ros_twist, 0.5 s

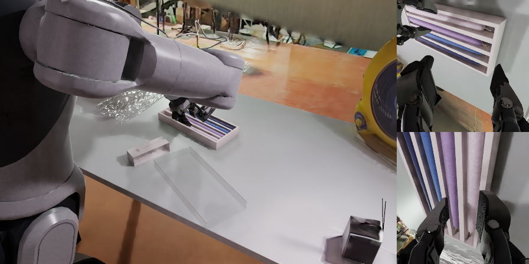R 487 -34 55, 42 -5 -91, -90 9 -42, 33. L 506 119 135, -6 -59 -81, 7 81 -59, 61. Camera -254 -623 665, 66 49 -57, 60 -80 0

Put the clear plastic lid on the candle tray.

right_twist: {linear: {x: -0.017, y: -0.017, z: 0.050}, angular: {x: -0.02, y: 0.00, z: 0.05}}
right_gripper: {position: 0.034}
left_twist: {linear: {x: -0.028, y: -0.035, z: -0.006}, angular: {x: 0.00, y: -0.04, z: -0.03}}
left_gripper: {position: 0.102}
